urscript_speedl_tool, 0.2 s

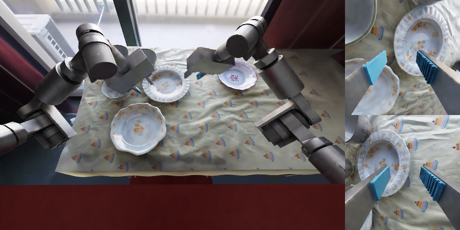R 90 485 446, -37 88 31, 93 33 18, 52. L -109 477 382, 20 93 32, 81 -33 48, 52. Base. Head 0 62. Camera 569, 1 88 47, 100 -1 0

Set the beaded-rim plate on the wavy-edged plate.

speedl(in_tool([0.009, 0.001, 0.016, 0.00, 0.03, 0.02]), a=5) # right
rq_move(77) # right
speedl(in_tool([0.001, 0.001, 0.017, 0.00, 0.00, 0.00]), a=5) # left
rq_move(74) # left
set_base([0.000, 0.000, 0.00])
set_head([0.00, 0.00])
